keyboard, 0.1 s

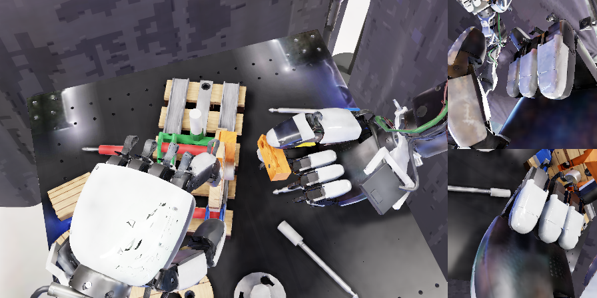R 53 538 307, -92 -25 30, 29 -95 10, 14, tips 33 89 69, 33 49 74, 25 75 6, 39 75 -6, 52 74 -22. L -11 484 211, 77 50 39, -2 -59 80, 32, tips 23 -96 69, 22 -39 72, 23 -72 9, 39 -70 -3, 56 -67 -12. Camera 698, 0 87 49, 100 0 0

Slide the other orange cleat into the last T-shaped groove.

R> a2 s5 k4 l1 x14 L> x2
